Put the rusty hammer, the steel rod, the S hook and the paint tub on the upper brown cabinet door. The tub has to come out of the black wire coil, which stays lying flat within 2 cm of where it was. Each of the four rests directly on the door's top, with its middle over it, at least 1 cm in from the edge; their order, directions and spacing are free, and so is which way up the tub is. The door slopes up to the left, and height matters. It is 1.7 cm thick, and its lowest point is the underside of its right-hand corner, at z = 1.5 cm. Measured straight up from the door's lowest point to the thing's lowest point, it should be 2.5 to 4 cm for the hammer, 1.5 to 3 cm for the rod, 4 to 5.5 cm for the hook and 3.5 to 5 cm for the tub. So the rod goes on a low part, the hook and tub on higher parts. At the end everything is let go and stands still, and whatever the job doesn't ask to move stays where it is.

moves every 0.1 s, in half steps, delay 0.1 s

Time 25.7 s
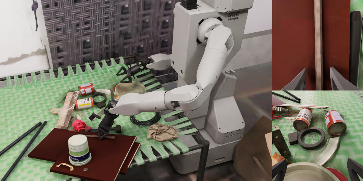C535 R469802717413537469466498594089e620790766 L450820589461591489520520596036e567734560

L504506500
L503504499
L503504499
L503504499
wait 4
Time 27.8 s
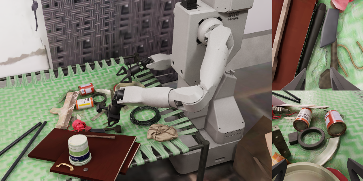C535 R469802717413537469466498594089e620790766 L462814609467594500492497600036e571734558

L499512532506498500500
L495516519
L493516512
L496516511
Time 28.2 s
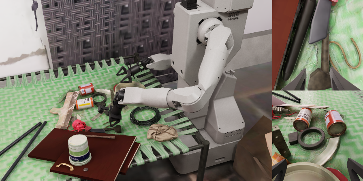C535 R469802717413537469466498594089e620790766 L463818614467595502491494599036e570735559

L497512509502498501500
L495512509
L497514509
L497512509
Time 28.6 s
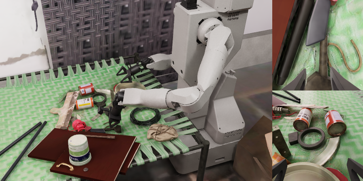C535 R469802717413537469466498594089e620790766 L462821615467594502490494599036e569737561

L497506508
L499502504
hold
hold
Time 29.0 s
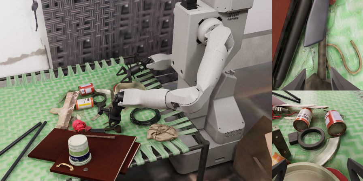C535 R469802717413537469466498594089e620790766 L461822616467594503490494599036e568738562

hold
L498516510503504499500
L499532519503506499500
L499538515
L500534513
L496524505
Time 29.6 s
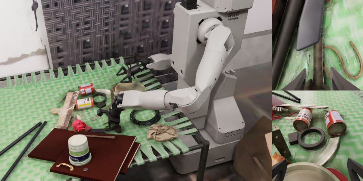C535 R469802717413537469466498594089e620790766 L461828619468594505493492599036e566740564

L493520502
L495518502e500520511
L495514502e502520511
L503514503501500498463
